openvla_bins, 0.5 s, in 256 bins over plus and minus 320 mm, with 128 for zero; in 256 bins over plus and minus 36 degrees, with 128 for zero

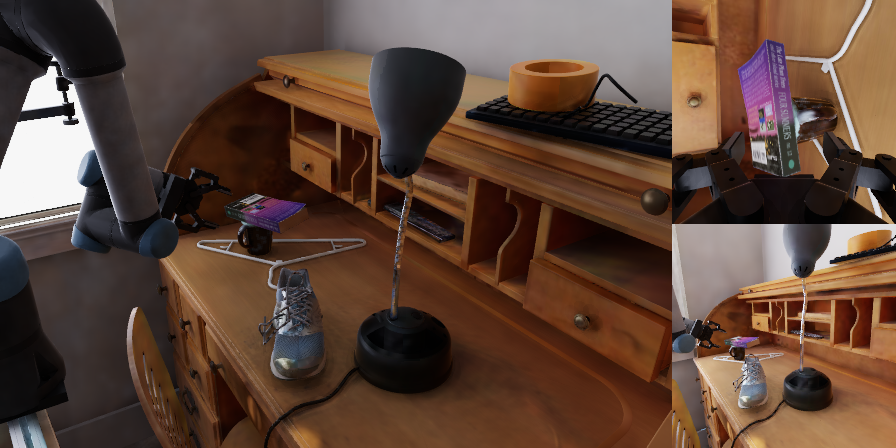R -263 -35 1265, 75 26 61, -38 92 7, 70. Camera 622, 0 -91 -41

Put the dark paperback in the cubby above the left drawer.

124 128 131 129 124 124 209
